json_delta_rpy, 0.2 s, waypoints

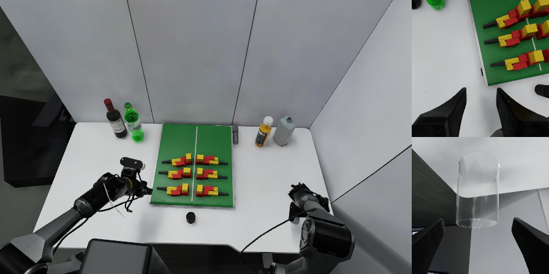R 188 -495 106, -19 -65 -74, 97 -26 -2, 92. L 267 195 182, 40 -9 -91, -22 -97 0, 42. Camera -88 -39 1027, 57 0 -82, 4 -100 3

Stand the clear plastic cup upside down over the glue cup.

{"right": {"position": {"x": -1.2, "y": -7.3, "z": -25.4}, "rotation": {"roll": 0.6, "pitch": -1.2, "yaw": 0.1}}, "left": {"position": {"x": 0.1, "y": 0.0, "z": 0.1}, "rotation": {"roll": 0.0, "pitch": 0.0, "yaw": 0.1}}}
